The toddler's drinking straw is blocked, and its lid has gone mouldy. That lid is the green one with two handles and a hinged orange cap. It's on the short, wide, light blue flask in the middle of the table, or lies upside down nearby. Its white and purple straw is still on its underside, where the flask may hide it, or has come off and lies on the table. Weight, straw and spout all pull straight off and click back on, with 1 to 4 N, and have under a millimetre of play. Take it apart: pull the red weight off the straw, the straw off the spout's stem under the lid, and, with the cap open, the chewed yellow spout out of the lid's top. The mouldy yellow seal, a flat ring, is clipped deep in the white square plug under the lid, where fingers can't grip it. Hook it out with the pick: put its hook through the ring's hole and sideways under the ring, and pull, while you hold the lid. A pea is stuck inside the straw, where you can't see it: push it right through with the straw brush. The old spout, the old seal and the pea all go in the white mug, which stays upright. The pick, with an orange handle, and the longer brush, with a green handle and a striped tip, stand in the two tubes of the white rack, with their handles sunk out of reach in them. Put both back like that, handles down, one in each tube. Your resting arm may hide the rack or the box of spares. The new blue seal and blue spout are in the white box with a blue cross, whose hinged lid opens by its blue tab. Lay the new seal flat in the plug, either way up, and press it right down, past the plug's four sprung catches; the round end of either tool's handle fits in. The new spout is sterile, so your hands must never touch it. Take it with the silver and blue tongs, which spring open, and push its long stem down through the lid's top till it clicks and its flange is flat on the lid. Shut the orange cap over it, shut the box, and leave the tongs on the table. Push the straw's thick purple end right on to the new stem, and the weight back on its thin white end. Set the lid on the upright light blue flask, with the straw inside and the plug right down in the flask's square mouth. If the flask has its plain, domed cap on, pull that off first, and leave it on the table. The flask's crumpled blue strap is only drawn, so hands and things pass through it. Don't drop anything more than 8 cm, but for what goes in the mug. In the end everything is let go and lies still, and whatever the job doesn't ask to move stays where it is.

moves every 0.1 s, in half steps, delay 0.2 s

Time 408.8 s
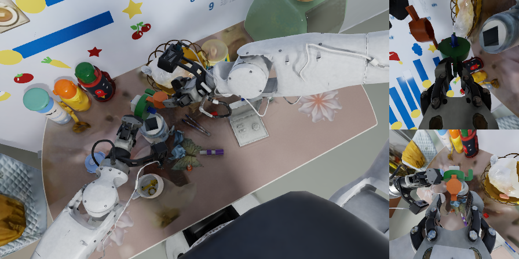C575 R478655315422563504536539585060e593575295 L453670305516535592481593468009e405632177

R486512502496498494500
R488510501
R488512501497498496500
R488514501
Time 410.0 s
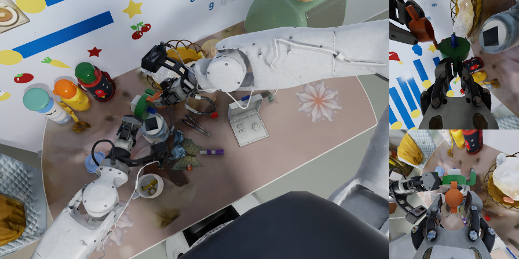C575 R471659316426568499536540585053e582575298 L453670305516535592481593468009e405632177

R502504501500500500488
R502504501500502500488
R502504501500502500494
R503502499500500500494
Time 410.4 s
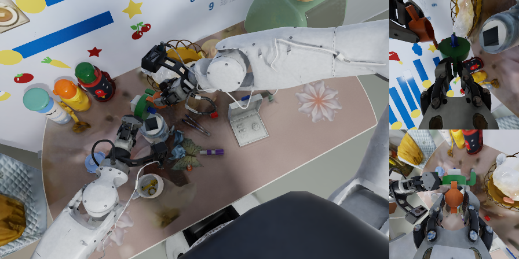C575 R471659316426568499535540585043e582575298 L453670305516535592481593468009e405632177

R502502501500500500494
R502502501498500499504
hold
hold
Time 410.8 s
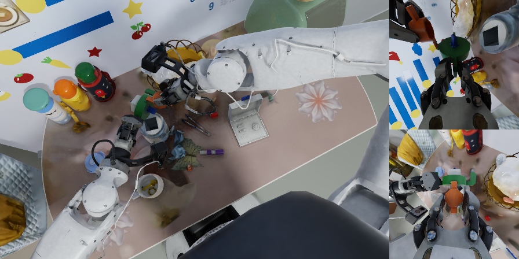C575 R471659316426568499535540585043e582575298 L453670305516535592481593468009e405632177

hold
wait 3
R502506496505506512500 L504500497495494488493
R503510495511512523500 L509502496489490477493
R509516491511514528500 L517504493488488471493
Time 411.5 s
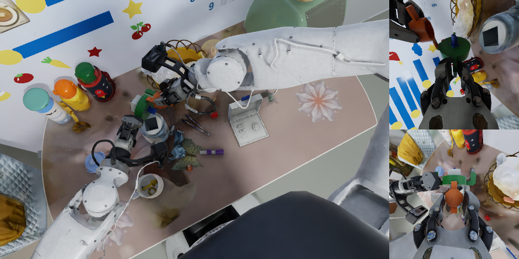C575 R471659316425566500535540585043e583576298 L452670305516536592483593467009e405632177

R509516491511514528500 L517504493488488471493
R507518490511514528500 L517502493488488471493
R507516490511514528500 L517502493488488471493
R505518491511514526500 L517502493488488471493
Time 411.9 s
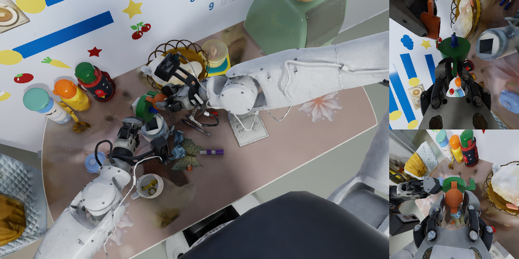C575 R471661315414549513536539585043e588581300 L454670304515540590505591459009e406634177

R505518491511514526500 L517500493488488471493
R502520492511512528500 L519498494488488471493
R502520492511512528500 L518498496488488471493
R503516495506508514500 L513498497493494483493
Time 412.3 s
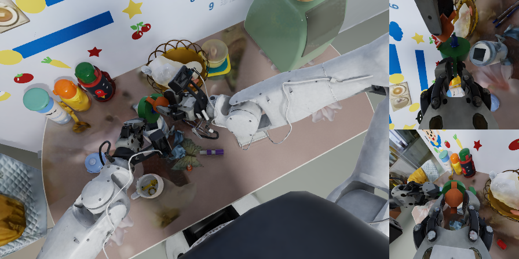C575 R472663314408529526536539585043e588590303 L457671303515545588528583452009e407637178

R500514496504508513500 L510496498494494486493
R497512496508510520500 L512492499493490478493
R498514495507508517500 L512496499494492481493e511518501
R498516495507508517500e485554508 L513496497493492483493
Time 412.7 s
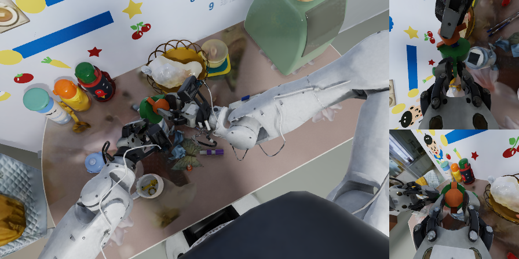C575 R472665313407513534536539585043e585599306 L459670302516549586543575449009e408638178

R496514496510510521500e478564507 L513492497491490478493
R497514496506508514500 L512494499494494481493
R499510497502502505500 L509496500497498492493
R500506500 L506496501
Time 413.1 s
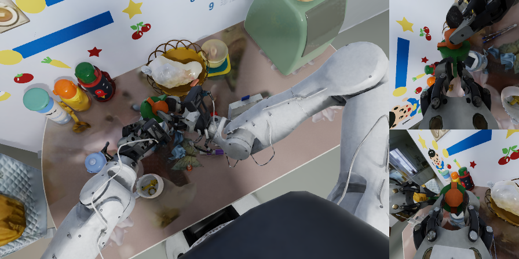C575 R471667312408498540536539585043e581609308 L460670302517552584556565449009e410641179

L506494501
L506494501
L506494501
L506494501
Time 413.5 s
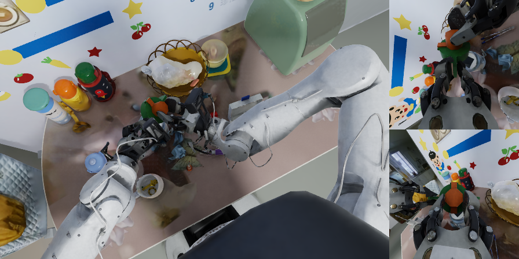C575 R471667312409496540536539585043e580612308 L460671302517552583558563448009e410641179

L506494501
L506494501
R500502500500500500516 L506494501
R500502500500500500516 L504494500
R499502497501500498511 L500500500
L493504501
L493504501
